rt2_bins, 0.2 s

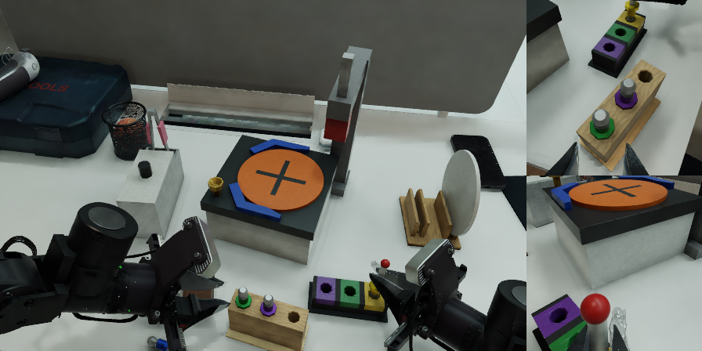R 328 -173 81, 59 78 -22, 80 -60 -2, 9. L 235 46 115, 43 -70 -57, -85 -52 0, 28. Camera -26 -71 606, 70 15 -70, 20 -98 0

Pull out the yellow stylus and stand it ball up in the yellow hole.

0 128 128 122 128 129 128 255 128 128 128 128 128 128 172
